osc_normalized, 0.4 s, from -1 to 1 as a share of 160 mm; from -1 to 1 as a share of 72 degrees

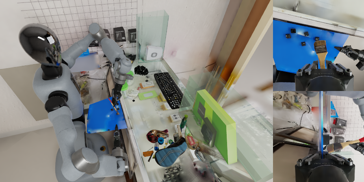R 298 -207 -6, 15 99 0, 0 0 100, 4. L 308 -112 119, -36 -24 -90, 25 -96 16, 23. Camera 255 -861 983, 20 68 -70, 96 -28 0

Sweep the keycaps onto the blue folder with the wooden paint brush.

[0.000, 0.000, 0.000, 0.000, 0.000, 0.000, 1.00, 0.503, 0.343, 0.030, 0.048, -0.175, -0.048, 1.00]
